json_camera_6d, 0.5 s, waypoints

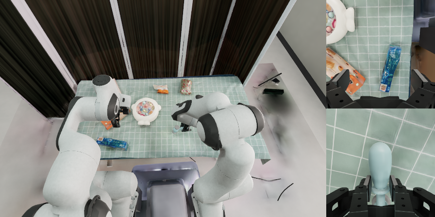R 137 136 1232, -23 58 78, 27 81 -52, 25. L -238 55 966, 0 51 86, -1 86 -51, 85. Camera 1166, -1 -54 -84
{"right": {"position": [0.137, 0.136, 1.232], "rotation": [0.936, -0.091, 0.339, 0.268, 0.808, -0.525], "gripper": 0.025}, "left": {"position": [-0.238, 0.055, 0.966], "rotation": [1.000, 0.011, -0.010, -0.014, 0.861, -0.508], "gripper": 0.085}}

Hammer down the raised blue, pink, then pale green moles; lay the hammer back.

{"right": {"position": [0.102, 0.059, 1.169], "rotation": [0.936, -0.089, 0.340, 0.268, 0.806, -0.528], "gripper": 0.000}, "left": {"position": [-0.238, 0.055, 0.966], "rotation": [1.000, 0.011, -0.010, -0.014, 0.861, -0.508], "gripper": 0.085}}
